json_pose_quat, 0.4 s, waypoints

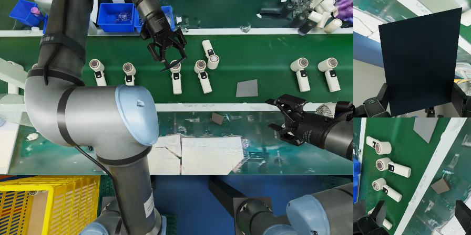R 392 -258 252, 52 34 -79, -71 -34 -61, 87. L 594 41 223, -72 -47 -51, 63 -76 -18, 76. Camera 263 38 739, 23 1 -97, 0 -100 -1
{"right": {"position": [0.392, -0.258, 0.252], "rotation": [0.297, -0.806, 0.493, -0.139], "gripper": 0.087}, "left": {"position": [0.594, 0.041, 0.223], "rotation": [0.092, 0.802, 0.336, -0.485], "gripper": 0.076}}

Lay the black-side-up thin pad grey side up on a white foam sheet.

{"right": {"position": [0.392, -0.188, 0.272], "rotation": [0.516, -0.665, 0.539, -0.024], "gripper": 0.088}, "left": {"position": [0.494, -0.010, 0.273], "rotation": [0.337, 0.726, 0.153, -0.580], "gripper": 0.035}}
